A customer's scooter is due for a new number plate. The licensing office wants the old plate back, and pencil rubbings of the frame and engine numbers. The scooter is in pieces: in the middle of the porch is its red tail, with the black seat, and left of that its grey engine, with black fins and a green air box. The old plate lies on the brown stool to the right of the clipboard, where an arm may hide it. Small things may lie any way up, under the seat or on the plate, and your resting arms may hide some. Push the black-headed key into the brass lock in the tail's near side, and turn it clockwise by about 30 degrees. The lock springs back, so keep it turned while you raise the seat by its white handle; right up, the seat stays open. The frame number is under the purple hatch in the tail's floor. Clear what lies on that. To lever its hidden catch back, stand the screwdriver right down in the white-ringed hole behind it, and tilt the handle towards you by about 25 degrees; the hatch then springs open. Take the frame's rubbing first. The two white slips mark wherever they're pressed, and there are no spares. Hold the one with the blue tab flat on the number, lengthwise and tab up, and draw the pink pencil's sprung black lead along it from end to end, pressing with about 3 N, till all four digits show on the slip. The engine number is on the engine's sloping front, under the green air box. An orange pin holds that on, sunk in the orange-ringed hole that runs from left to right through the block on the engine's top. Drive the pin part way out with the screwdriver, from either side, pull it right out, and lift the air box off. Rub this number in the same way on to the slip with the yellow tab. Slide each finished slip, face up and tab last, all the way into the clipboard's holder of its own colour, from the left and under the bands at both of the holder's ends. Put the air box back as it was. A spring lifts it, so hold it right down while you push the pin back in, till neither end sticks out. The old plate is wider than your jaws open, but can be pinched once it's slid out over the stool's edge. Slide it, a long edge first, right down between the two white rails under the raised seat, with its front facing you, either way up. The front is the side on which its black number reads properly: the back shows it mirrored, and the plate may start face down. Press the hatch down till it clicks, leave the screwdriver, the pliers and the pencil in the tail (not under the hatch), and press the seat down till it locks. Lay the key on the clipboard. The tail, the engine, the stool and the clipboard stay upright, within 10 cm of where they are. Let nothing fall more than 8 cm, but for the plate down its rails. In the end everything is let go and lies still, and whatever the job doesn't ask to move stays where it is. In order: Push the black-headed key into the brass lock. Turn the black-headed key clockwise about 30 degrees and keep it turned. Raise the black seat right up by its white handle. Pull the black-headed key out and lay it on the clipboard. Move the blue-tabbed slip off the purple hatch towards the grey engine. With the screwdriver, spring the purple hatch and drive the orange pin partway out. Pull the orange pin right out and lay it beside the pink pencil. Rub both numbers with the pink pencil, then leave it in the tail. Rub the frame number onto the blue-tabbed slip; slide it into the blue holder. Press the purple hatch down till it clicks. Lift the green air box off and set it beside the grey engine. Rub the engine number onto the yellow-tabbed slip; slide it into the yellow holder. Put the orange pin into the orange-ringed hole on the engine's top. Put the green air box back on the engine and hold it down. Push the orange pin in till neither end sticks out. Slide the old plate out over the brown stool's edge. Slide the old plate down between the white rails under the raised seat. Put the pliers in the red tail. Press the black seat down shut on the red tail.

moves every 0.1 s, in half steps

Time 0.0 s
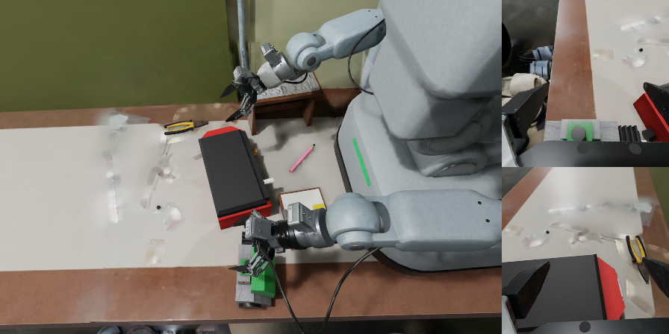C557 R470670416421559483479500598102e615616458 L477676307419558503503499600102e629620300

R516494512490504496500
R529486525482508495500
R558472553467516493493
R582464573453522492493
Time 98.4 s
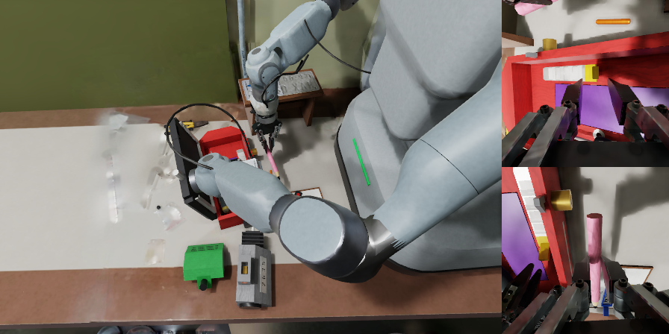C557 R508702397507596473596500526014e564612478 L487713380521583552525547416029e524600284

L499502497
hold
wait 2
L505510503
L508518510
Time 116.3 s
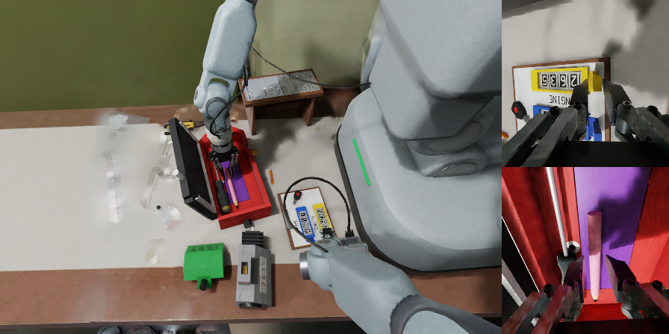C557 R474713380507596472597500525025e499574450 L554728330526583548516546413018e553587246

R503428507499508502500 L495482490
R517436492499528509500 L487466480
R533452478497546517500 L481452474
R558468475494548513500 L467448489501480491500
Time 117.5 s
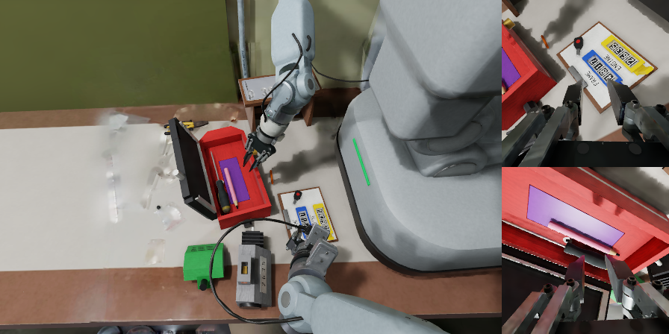C557 R492695377456587480563514423025e523592473 L529700325513568572591520464027e560573237

R542482501477576495500 L424462448502444466500
R539486506479576489500 L419466442504442464505
R536488506477574483500 L416468438505442463505
R528490513479574477500 L412476430504438460506
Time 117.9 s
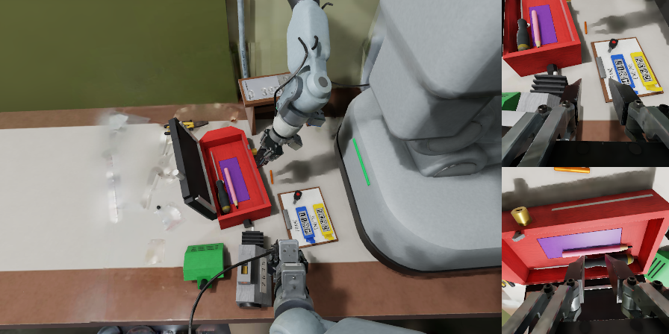C557 R499693379457590492511497401025e532602472 L512692315499562578599492508032e562570236

R525492513478574472500 L405480426505436458500
R518494516478572467500 L405494426504436455505
R518498521481568462500 L401502428504436455500e501520506
R511504528483566459500 L401516440504436455500e493532512
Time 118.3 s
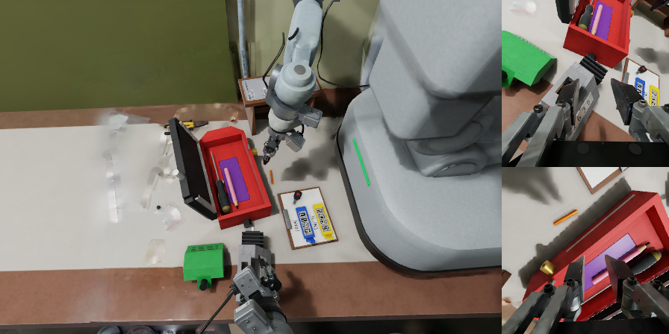C557 R505692381481598495457487410025e538605474 L492690302482562576576459551037e561572237

R507508530484566454500 L400528444506436457500
R504514535483564452500 L404550454505436454500
R500520538484562450500e512488522 L404566458504436453500
R501530543484560447500e512488522 L411582472503442454500
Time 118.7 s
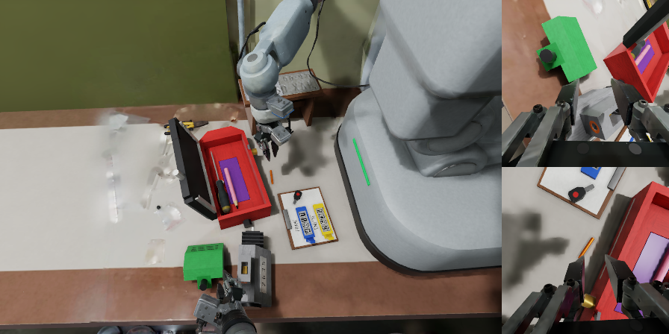C557 R509695386516597482420502440025e543605477 L472699296471567568527437573037e554581243

R495536546481558448500 L415594482502444456500
R498560548475562453500 L441576489500460467500
R501582550469564459500 L464554489498474480500
R504598545470556491500 L481528486498486492500
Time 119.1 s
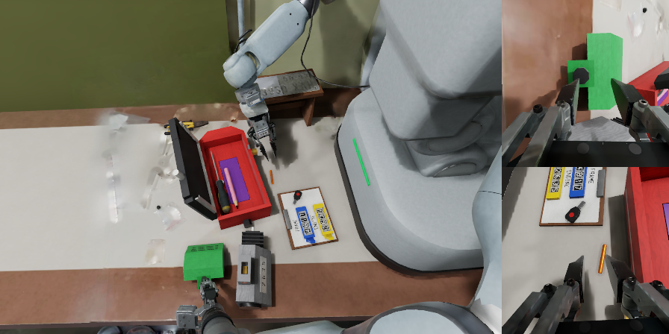C557 R508707393528582450405518476025e552607479 L460712295468572561494434575037e545591253

R498606537474550522500 L495510492
R515570517483528523500 L500502493
R513542513494514517500 L500500496
R492510502497506512500
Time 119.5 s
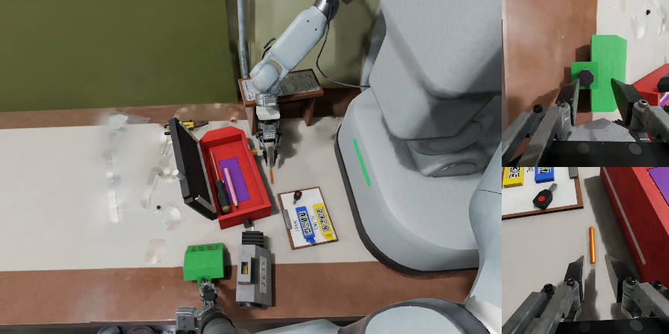C557 R509720397506578438400502493025e566609482 L460713295468573561493434575037e545591253

R500502504
R496498502
R494498501
R494496501
R494496501
R494496501
R494498501
R494498501
R496498502
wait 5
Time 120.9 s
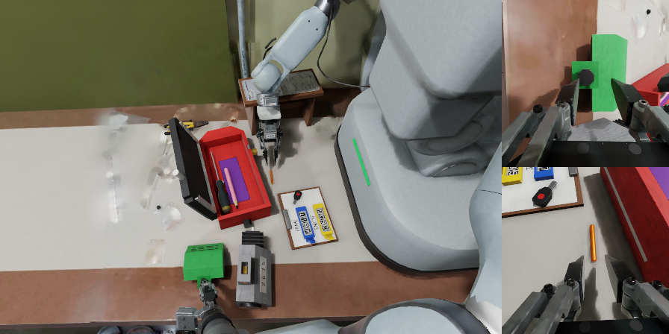C557 R509721397505579438400502494025e567609482 L460713294468573561493434575037e545592254

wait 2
R500508496 L501506498
R500516493 L502512497
R502528489 L501522503498500499500
R504538486498502499500 L500532507
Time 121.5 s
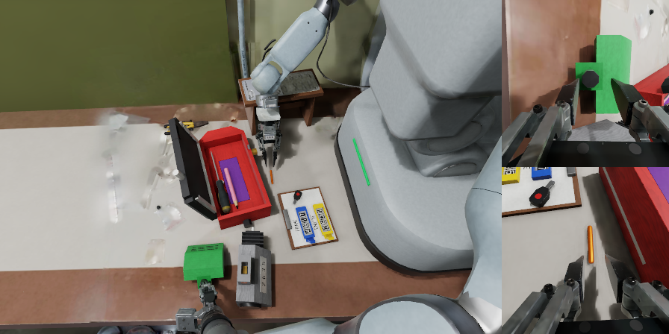C557 R508721396505579438400501493025e566610481 L459715294468573561493434575037e544593255

R500500500500500500500 L500500500
R500500500 L500500500
R502508497 L494502501
L498504511
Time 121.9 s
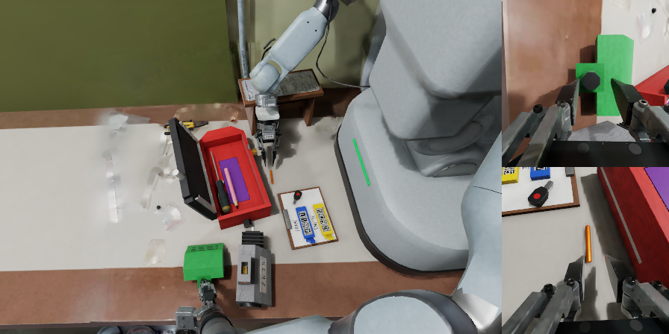C557 R508721397505579439400501493025e566610481 L459716295469573560493435576037e543593256

hold
hold
hold
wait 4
R503500499503500502500 L500506500
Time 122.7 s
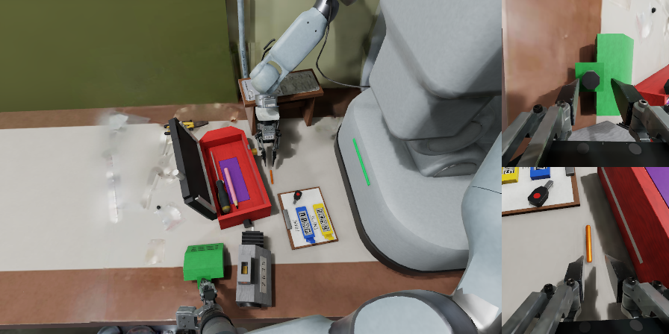C557 R508721397505579439400501493025e566610481 L459716295468573560493435575037e543594256

R504502498507500504500 L502510501
R509508494512502507500 L499518509
R514514492517502511500 L496524514
R515516488510500506496 L497520512
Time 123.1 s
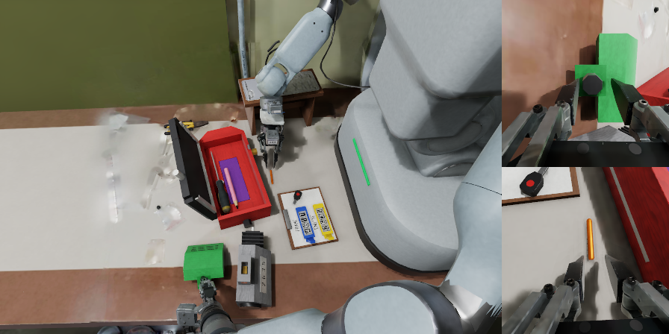C557 R509724396500584446400496494025e568610481 L459719297468573561493434575037e542596259

R507520485 L500514504
R500522493 L500508500
R499520497 L502504501
R498512499
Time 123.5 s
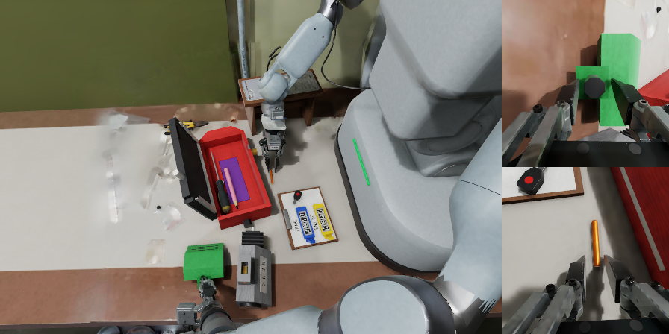C557 R510727394500585447400496494022e568612479 L458720298468573560492435575037e541597261

R496508500 Le488494504
R497504501 Le488494504
R499504502
R500504504502500501478 L496498502502502501463
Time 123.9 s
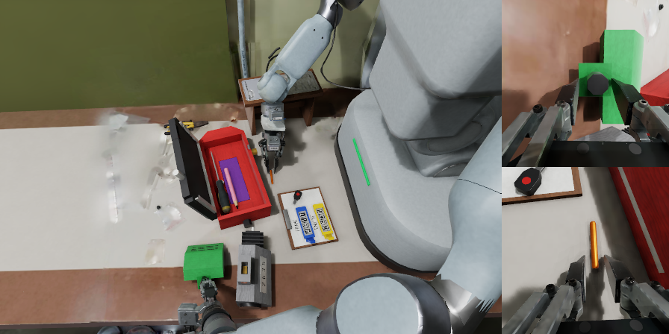C557 R510728393499584446400495494018e568612478 L459721298469573561493434575031e540596261

R500504504502500501478 L496498502502500501463
R501502503503500499488 L499502497500500500475
R501502503503502499495 L500500500500500500481
R501502503502500501495 L498500499500500500481
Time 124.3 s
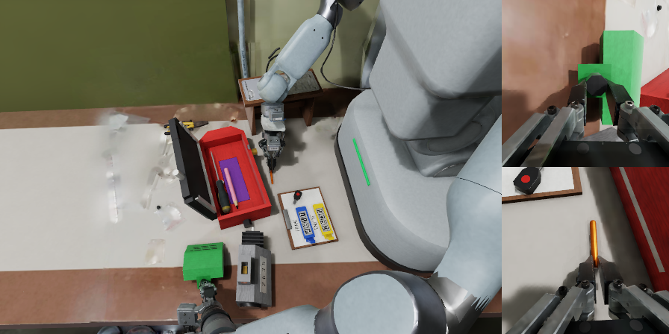C557 R510728393499585447400496494007e568612478 L459721297468573561493434575020e540597261

R501502503500500500495 L499498502500500500481
hold
R501502503
hold
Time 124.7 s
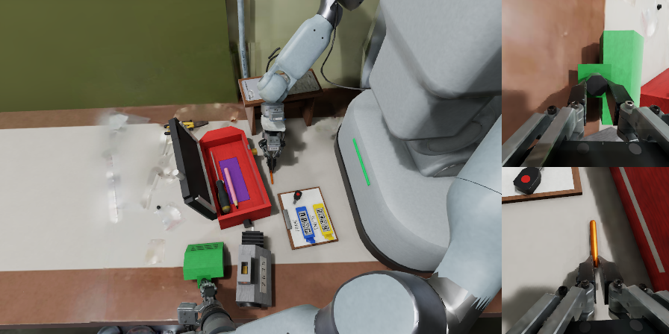C557 R510728393499585447400495494007e568612479 L459721298469573561493434575020e540596261

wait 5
R502494501 L500494500
R503488499 L500486500
R504472493 L499472502
R502458485 L500462504
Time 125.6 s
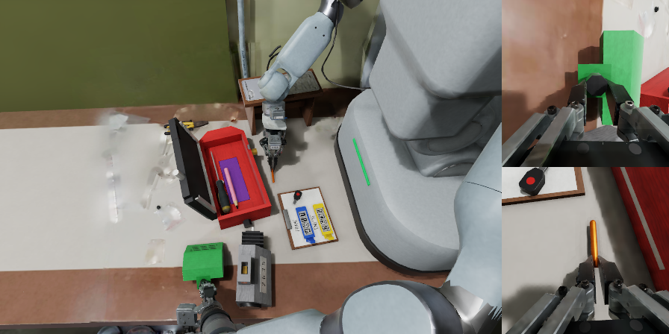C557 R511726394500586448400496495007e568611480 L459718297468573560492435575020e541594258

R501462484 L498466506
R501472487 L499476509
R501484491 L500490507
R499490494 L501496503
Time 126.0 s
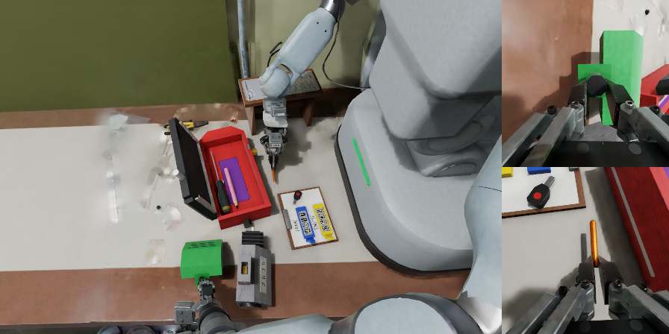C557 R511722392500585448400496494007e569610481 L459713297468573561493434575020e543590254

R498494496
R498494496
R499494494
R499494494
R499494494
R498494496
R498494496
R499496497
R499496497
R499496497
R497496498
R497496498
R498496499
R498496499
R498498499
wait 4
R504490479491504504495 L500486500
R508480460481508507495 L500470500
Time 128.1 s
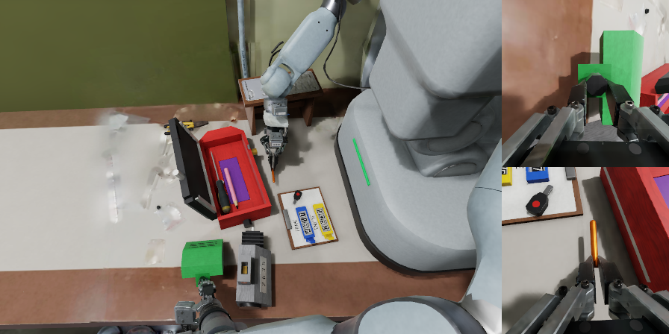C557 R511720390496582444400493497007e571610481 L459712297469573560493435575020e544588252

R516458425468518510495 L501430498500500507490
R514438400458530514495 L506398499500502512490
R499424393462538507495 L518378490498508518490
R481418398468542501495 L528372489499516523490
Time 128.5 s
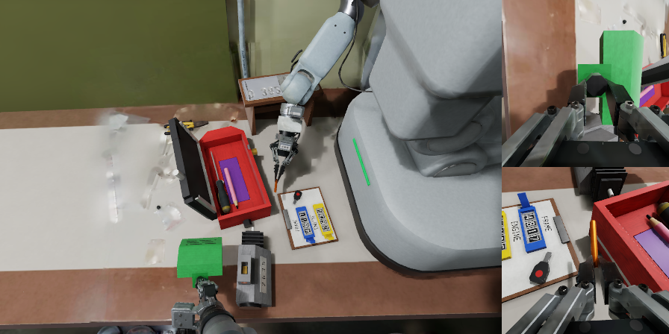C557 R511708372476565428403489523007e582612478 L462692293463571560501436577020e554576241

R450420400485534498495 L550382477493532519490
R443432400496526491495 L560392472486544515490
R423444390508506491495 L559416474481554512490
R426468385520488487495 L562440477478562505490
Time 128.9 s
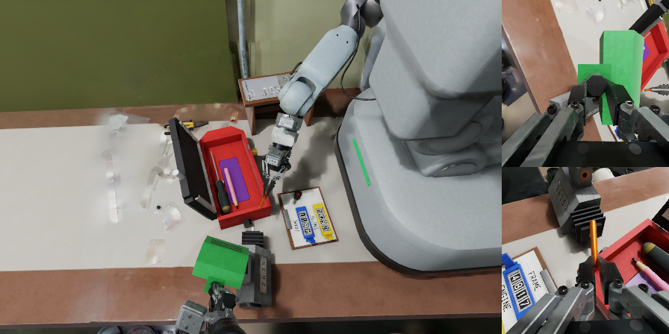C557 R500698351473570434406496534007e578621465 L475673285478576561535447578020e563562234

R425490382527468487495 L559464490477566502490
R435514381530454486495 L552478497475570503490
R447522408526464493495 L548498514476576501490
R463522427519476496495 L541504528476578501490
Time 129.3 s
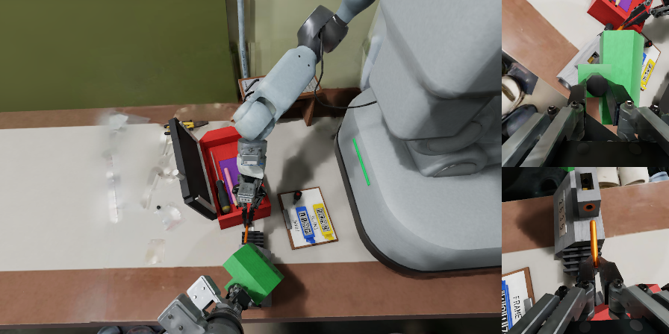C557 R489698328495582443400500509007e547625445 L487671284508587549573461557020e556558235

R491520459510488495495 L535518541473578505490
R492508479 L531524555477580507490
R500508496 L525530577477580507490
R500502496 L516536588475578510490
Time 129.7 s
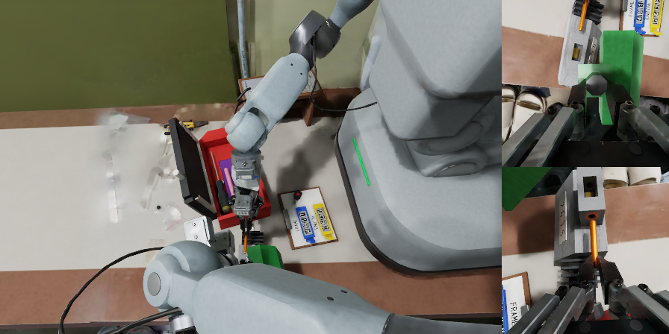C557 R488700324498583445400501506007e541625439 L492676293523595521596474513020e542557242

L505546567486552508490
L499554535493524503490
L497548498496506500490
Re488494504 L499534497e494524510
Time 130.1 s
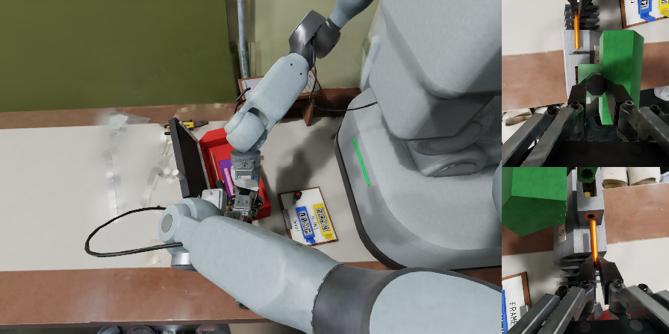C557 R488700323498583445400501506007e541624439 L491685300523596512597477497020e533560248

Re488494504 L499518494e501516503
L503506499
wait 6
L500506500
L498510499
